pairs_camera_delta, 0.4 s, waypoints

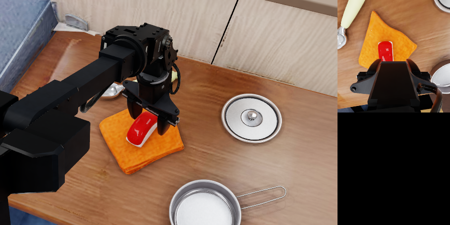R -30 11 669, -4 62 78, 81 48 -33, 46. Camera 614, 0 -58 -81

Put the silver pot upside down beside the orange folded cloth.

position x=+134 y=+47 z=-40 rotation rx=-7.5 ry=+3.5 rz=+26.2 grip=+1
